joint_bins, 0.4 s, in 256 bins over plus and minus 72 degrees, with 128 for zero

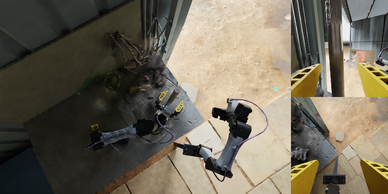R joints -12 76 98 -84 -5 -12, 268 -350 312, 47 -1 -88, 2 -100 2, 93. L joints -66 78 74 27 -38 14, 258 -20 495, 86 -42 30, -44 -90 -1, 80. Camera 60 90 1340, 21 3 -98, 16 -99 0

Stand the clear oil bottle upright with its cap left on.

128 128 128 128 128 128 255 123 95 102 104 132 136 219
